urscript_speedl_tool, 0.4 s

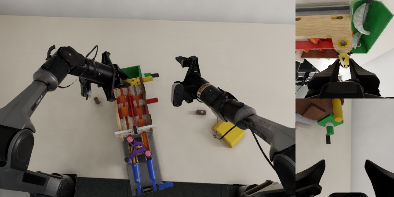R 100 688 379, -47 47 75, 1 -85 53, 88. L -80 672 337, 64 76 11, -16 -1 99, 22. Camera 840, -1 93 38, 100 1 0

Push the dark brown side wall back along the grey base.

speedl(in_tool([-0.073, -0.029, -0.028, 0.25, -0.31, 0.23]), a=5) # right
rq_move(16) # right
speedl(in_tool([-0.107, -0.055, -0.101, -0.03, -0.62, -0.16]), a=5) # left
rq_move(171) # left
